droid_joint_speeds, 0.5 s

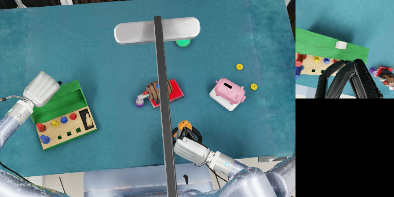R joints 25 -83 -13 -102 -114 72 -105, 266 -126 144, 80 -1 -60, 5 100 5, 44, tips -11 91 124, -24 127 146, -25 78 85, -39 80 71, -56 81 63. L joints -35 -68 -2 -66 106 65 7, 450 316 143, 12 -28 -95, 61 -74 30, 0, tips 26 98 110, 52 105 135, 40 78 77, 54 79 64, 69 81 54. Camera -60 29 1331, 35 -3 -94, -9 -100 0

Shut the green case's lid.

[-0.10, -0.31, 0.04, 0.51, -0.18, 0.13, -0.17, 1.00, 0.000, 0.000, 0.000, 0.000, 0.000, 0.000, 0.000, 0.000, 0.000, 0.000, 0.000, 0.000, 0.000, 0.000, 0.000, -0.19, -0.12, 0.07, 0.42, 0.08, -0.13, -0.11, 1.00, 0.000, 0.000, 0.000, 0.000, 0.000, 0.000, 0.000, 0.000, 0.000, 0.000, 0.000, 0.000, 0.000, 0.000, 0.000]
